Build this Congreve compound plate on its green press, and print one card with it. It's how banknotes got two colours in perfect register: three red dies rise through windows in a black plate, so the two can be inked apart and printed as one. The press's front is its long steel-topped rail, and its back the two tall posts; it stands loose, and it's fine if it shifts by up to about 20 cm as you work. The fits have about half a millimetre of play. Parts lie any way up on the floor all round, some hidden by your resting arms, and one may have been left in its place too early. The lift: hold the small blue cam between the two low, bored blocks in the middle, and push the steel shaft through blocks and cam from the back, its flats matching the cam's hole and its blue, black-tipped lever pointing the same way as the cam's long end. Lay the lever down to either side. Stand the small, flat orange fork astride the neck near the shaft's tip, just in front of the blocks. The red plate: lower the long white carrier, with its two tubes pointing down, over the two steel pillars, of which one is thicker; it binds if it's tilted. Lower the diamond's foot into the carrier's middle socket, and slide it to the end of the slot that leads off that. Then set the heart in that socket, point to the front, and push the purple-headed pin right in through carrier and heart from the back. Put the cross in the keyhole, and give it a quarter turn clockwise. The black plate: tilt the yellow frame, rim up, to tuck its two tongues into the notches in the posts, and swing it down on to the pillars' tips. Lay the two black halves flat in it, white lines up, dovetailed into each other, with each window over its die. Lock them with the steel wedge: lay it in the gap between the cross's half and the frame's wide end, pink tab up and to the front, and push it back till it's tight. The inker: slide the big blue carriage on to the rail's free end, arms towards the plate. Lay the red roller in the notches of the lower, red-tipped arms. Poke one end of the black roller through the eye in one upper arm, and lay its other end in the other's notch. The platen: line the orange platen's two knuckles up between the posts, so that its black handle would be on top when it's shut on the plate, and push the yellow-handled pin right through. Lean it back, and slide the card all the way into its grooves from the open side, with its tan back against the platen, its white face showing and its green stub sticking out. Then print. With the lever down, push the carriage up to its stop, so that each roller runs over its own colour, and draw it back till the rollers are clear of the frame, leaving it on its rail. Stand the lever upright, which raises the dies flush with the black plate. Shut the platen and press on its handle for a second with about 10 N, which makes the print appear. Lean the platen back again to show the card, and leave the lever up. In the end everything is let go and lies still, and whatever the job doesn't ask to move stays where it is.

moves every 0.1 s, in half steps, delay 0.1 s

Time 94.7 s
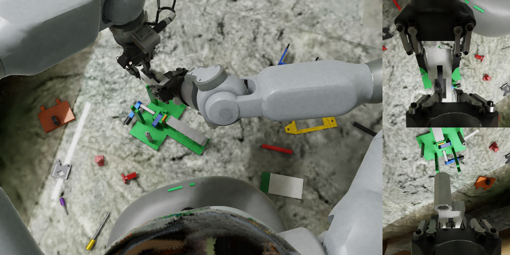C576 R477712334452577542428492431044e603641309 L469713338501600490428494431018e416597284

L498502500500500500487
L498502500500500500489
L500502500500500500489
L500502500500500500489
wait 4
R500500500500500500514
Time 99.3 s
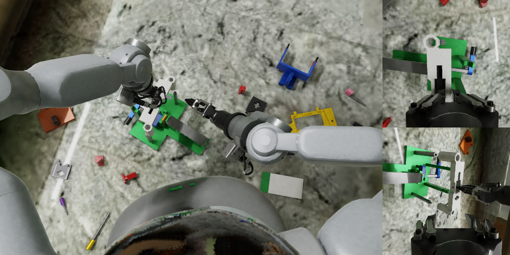C576 R500744329444566551436427523057e626662280 L469764340506599508409502541012e412629290

R505516505494510509500 L502526498502514500490
R507518503495510507500 L503526494502514500490
R506514503495508505500 L500520498502512500490e521494510
R504512503495506505500e503518482 L505518497502510500490e522492510
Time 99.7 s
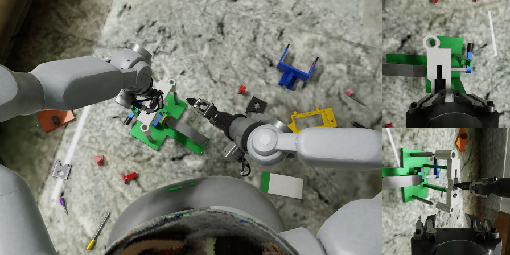C576 R500746329443564552442425530057e627664278 L469769340506599510413501549012e414630291

R504512503495506505500e504518480 L500516500502510502490
R505508505497504504500 L500510500500506500490
R503506507492512511500 L503506496
R504514503486520520500 L501502496
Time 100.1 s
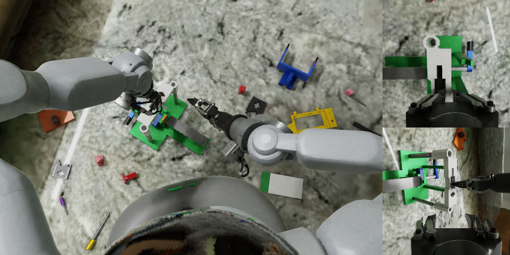C576 R500748329443564552447423535057e627667276 L469771340506599511415500553012e416630292

R506512503492514513500
R506508503 Le509494504
Le509494504
hold
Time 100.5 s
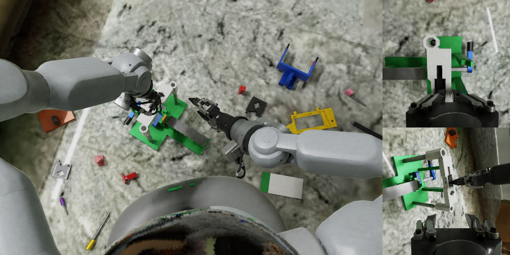C576 R501749330442562553455422543057e627668274 L469771340506599511415500553012e417629292

L504500499
L504502499
hold
hold
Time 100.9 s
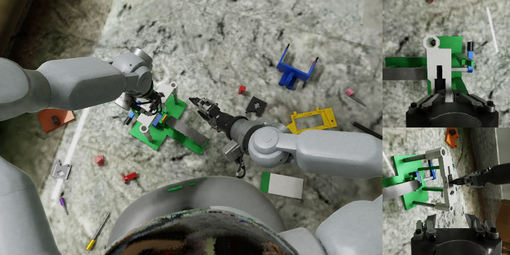C576 R501749330442562553455422543057e627668274 L469771340507599510415500553012e417629293

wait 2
L502504500
L502506500500502502490
L500508498
L500508498
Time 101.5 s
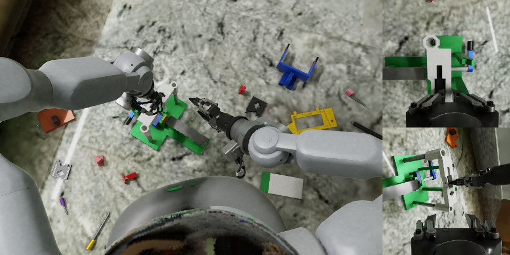C576 R501749330442562553455422543057e627668274 L469772340506599510415500553012e418629293

L498510500
L498508502
L498508500
L500508500
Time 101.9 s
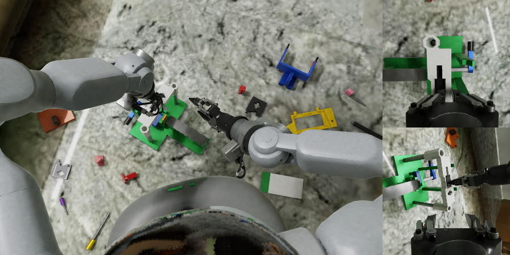C576 R501749330442562553455422543057e627668274 L469773340506599510416499554012e419630293

L500508500
L500508500
L500508500
L500508500
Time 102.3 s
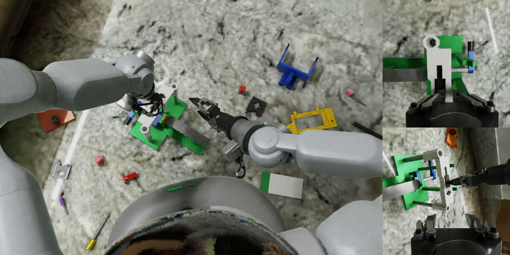C576 R501749330442562553455422543057e627668274 L469775340506599510416499554012e419631294

L500508500
L500508500
L500506500
hold
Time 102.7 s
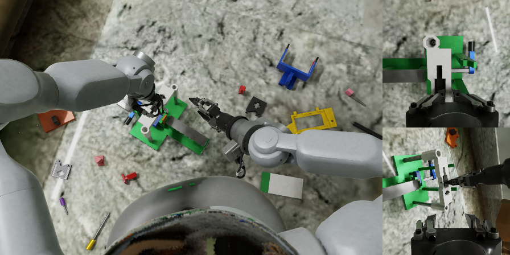C576 R501749330442562553455422543057e627668274 L469776340506599510416499554012e419633294

hold
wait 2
L500514500
L500528500500500498490
L500538500
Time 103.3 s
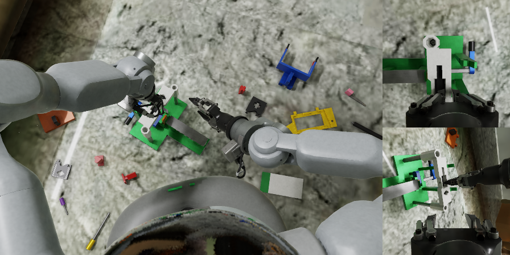C576 R501749330442562553455422543057e627668274 L469778340506599510416500554012e420634294

L500538500
L500538500
L500538500
L500538500e501540496
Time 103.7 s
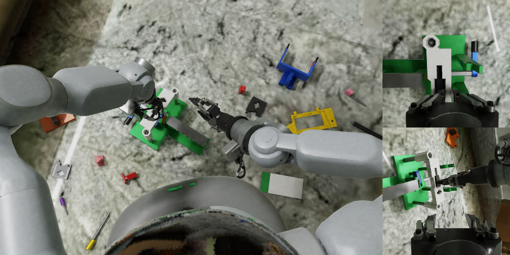C576 R501749330442562553455422543057e627668274 L469786340507599510416500554012e421640294

L500538500e499542494
L500538500
L500538500
L500524500
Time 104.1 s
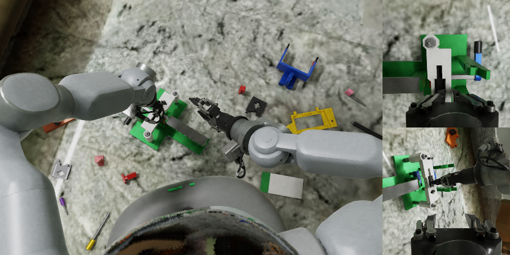C576 R501749330442562553455422543057e627668274 L469793340507599510416500554012e422647293

L500520500
L500522500
L500524500e499528494
L500514500e493522493
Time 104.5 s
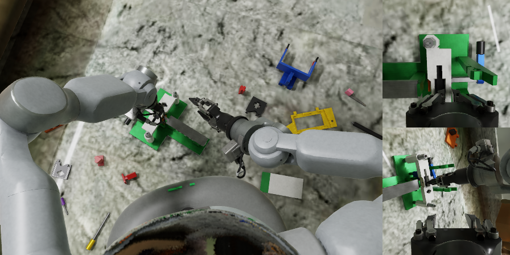C576 R501749330442562553455422543057e627668274 L469798340507599510416500554012e424651293

L500510500
L500512500
L500514500
L500514500
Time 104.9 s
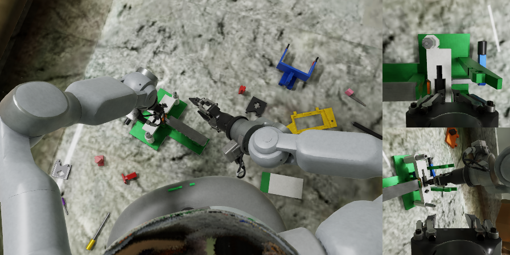C576 R501749330442562553455422543057e627668274 L469801340507599510416500554012e424655292

L500514500
L500510500
L500506500
Le495508495
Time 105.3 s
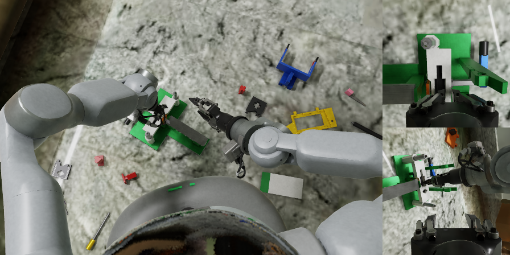C576 R501749330442562553455422543057e627668274 L469803340507599510416500554012e425657292

Le493506495
hold
hold
hold
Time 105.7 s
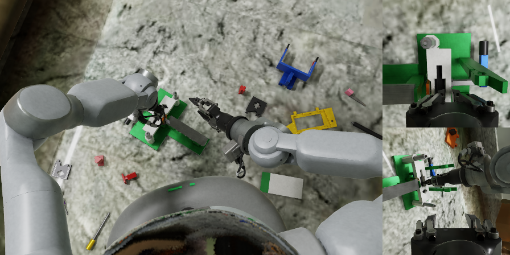C576 R501749330442562553455422543057e627668274 L469803340507599510416500554012e424657292

L500500500500500500514
L500500500500500500508
L500500500500500500507
hold
hold
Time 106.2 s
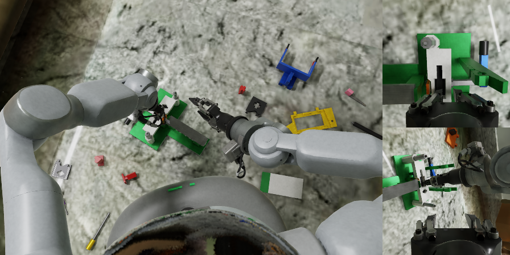C576 R501749330442562553455422543057e627668274 L469803340507599510416500554019e424657292

hold
L498492498
L498484498
L496472497
L496466497
L497462495
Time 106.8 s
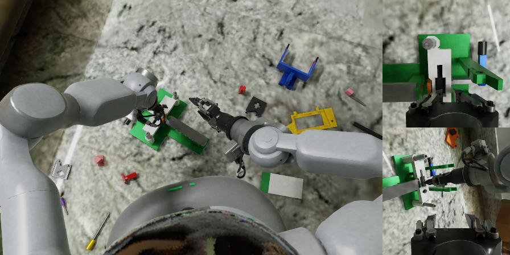C576 R501749330442562553455422543057e627668274 L469800339507599511416500554019e422655292

L499460496
L496432491498492500500
L494404487494484499500
L492392476494478497500
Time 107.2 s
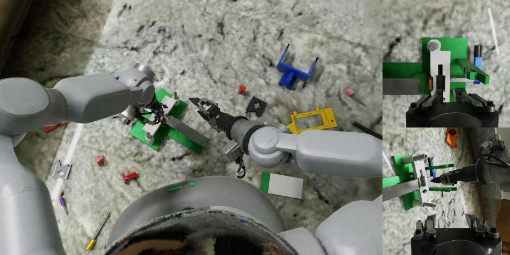C576 R501749330442562553455422543057e627668274 L468789338506599509413500550019e416647291

L489398461494474497500
L478422433492472499506
L474438422492470499506e449444468
L473470418492474499517e458462472
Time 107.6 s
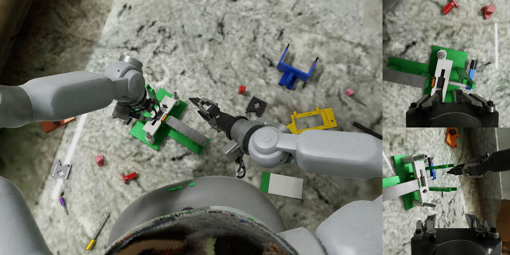C576 R501749330442562553455422543057e627668274 L464770330506600507405503531022e405635286

L470494423494478501514
L471506425492480500509
L474516432492480500514
L473524436494480501513
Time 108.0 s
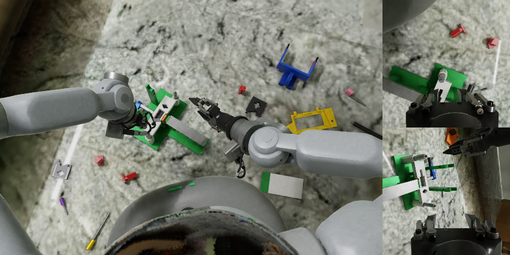C576 R501749330442562553455422543057e627668274 L458769316505600503401505514038e397631281

L472532432494482501509
L474538432494482501515
L477542437494482501513
L477544439494482501509e475538473
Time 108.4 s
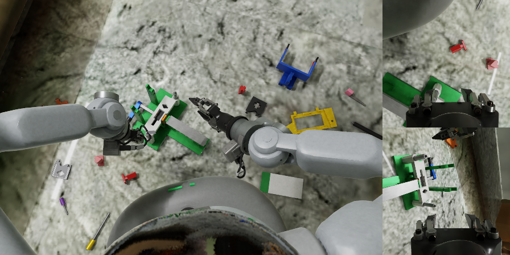C576 R501749330442562553455422543057e627668274 L453775304504600501400504500055e392635276

L476548445496482501509e478542474
L479552447496482501507
L483552452494482501505
L482558456494480501500
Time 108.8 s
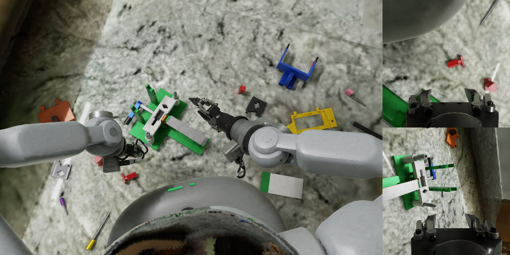C576 R501749330442562553455422543057e627668274 L449785294504600498401503488066e389643272

L483562462496480501500
L484558464495482503500
L488536477496490501500
L494532487498492502500e500530490
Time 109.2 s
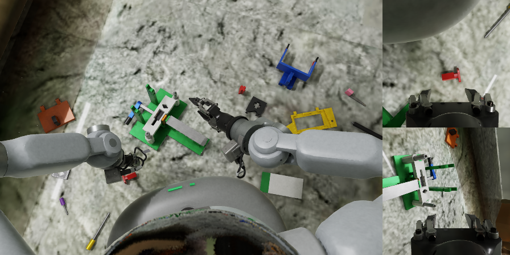C576 R501749330442562553455422543057e627668274 L446796287503600496403502475066e389651270

L496534491498490502500e502532490
L494534489498490502500
L494526497498492502500
L501520496498494500500
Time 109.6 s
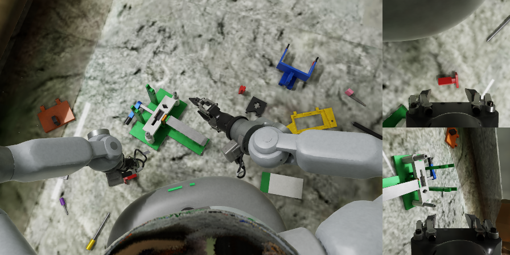C576 R501749330442562553455422543057e627668274 L445802285502600494405500469066e390656269

L500516498500494500500
L501514496
L503514496498496500500
L503514496498494500500
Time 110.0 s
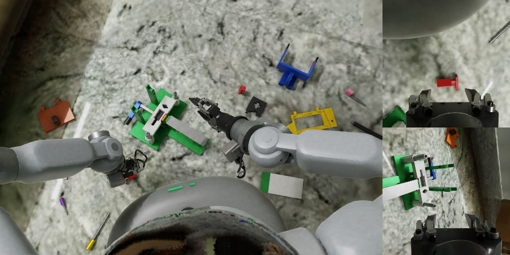C576 R501749330442562553455422543057e627668274 L445806284502600494406500466066e391658269

L500514498
L500508498
hold
hold
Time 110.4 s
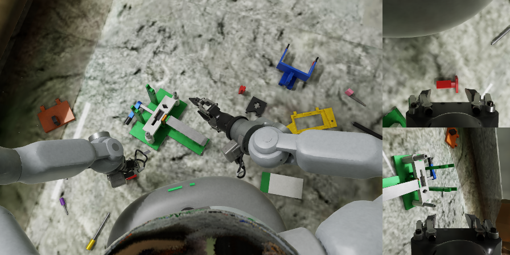C576 R501749330442562553455422543057e627668274 L445808284502600494407500464066e392660269

hold
L503520496500496500500
L503540494500492500500
L501546492
L498542498
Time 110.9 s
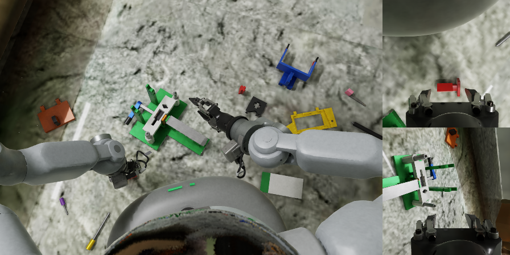C576 R501749330442562553455422543057e627668274 L445813283503600494408500461066e393663269

L500526502500500500492
L498514500500500500492
L498508502500500500494
L500508498
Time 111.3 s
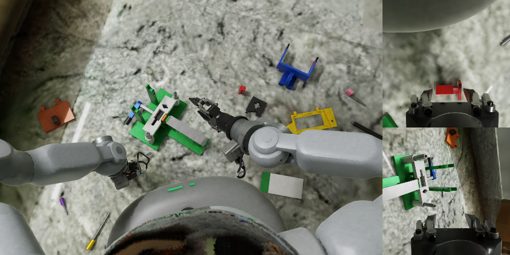C576 R501749330442562553455422543057e627668274 L445817283503600494408500460060e395667269

L500504500500500500460
L500502498500500500460
L500500500500500500460
L500500500500500500460
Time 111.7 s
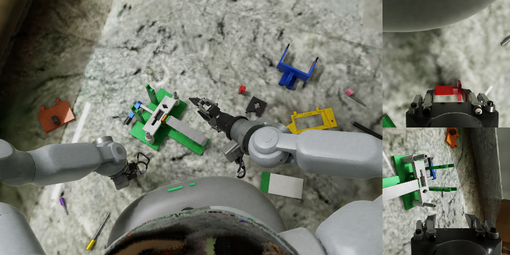C576 R501749330442562553455422543057e627668274 L445818283503600493408500460049e396667269

L500500500500502500460
L500500500500502500460
L502488500
L500476500
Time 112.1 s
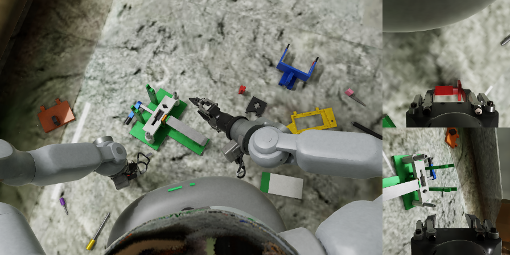C576 R501749330442562553455422543057e627668274 L445818283503600493408500461049e395667269

L498454500
L496438499
L500458498e474478485
L503484496e486498487
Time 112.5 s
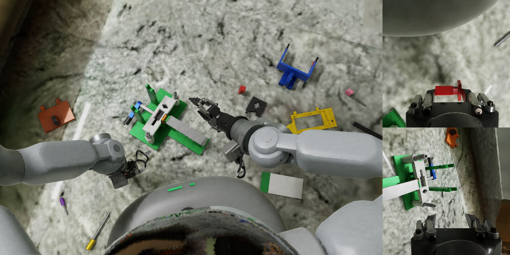C576 R501749330442562553455422543057e627668274 L445809284502600494408500461049e392662269

L501500494
hold
hold
hold
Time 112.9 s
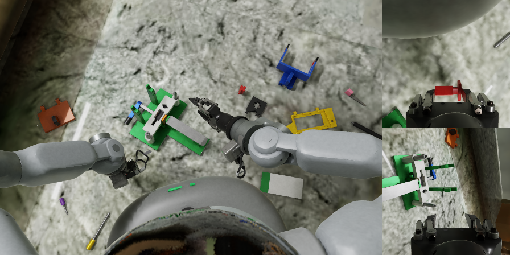C576 R501749330442562553455422543057e628668274 L446808283503600494408500461049e390661267

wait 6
R503492493493496505500 L505470505503500496490
R507484487486490512500 L512442510503500493490
R513476494485490514500 L517426515506502489490
R514474501486492512500 L525426517508502487490
R509474498484490511500 L527428517509502485490
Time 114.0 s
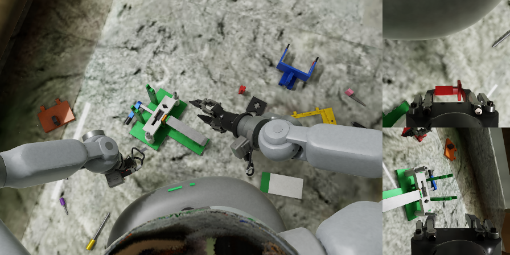C576 R501747326434562542458423548057e631663272 L447798285507600496408505462049e385655264

R507474497484490511500 L532428522509504483490
R504474499484490509500 L530430524510504481490e465472457
R500472500484490509500 L532430524512502482490e466478453
R498470500486490512500 L530430524511502484490
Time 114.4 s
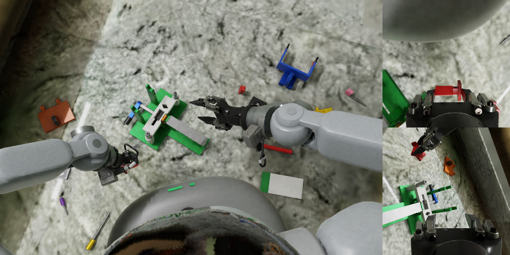C576 R501742324426561528460427555057e633658270 L452784289518598502408518464049e379648257

R496472499484490509492 L534430525512504482490
R492474499482490509492 L533430529512504482490
R488468500484490511494 L530432524512502482490
R486472497484490509492 L534430527512502482490
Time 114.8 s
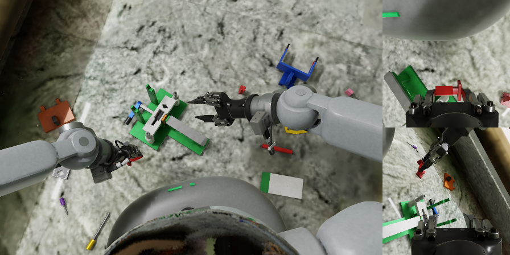C576 R499736322420558514461431561051e633656271 L457771294530595509411531468049e374643249

R484472499482490509494 L532432524512502482490
R480470498482490509495 L533430529514504482490e483494458
R489484502491494504500 L519458516508502489490e489502470
R488484500491492504494 L521458516508502489490
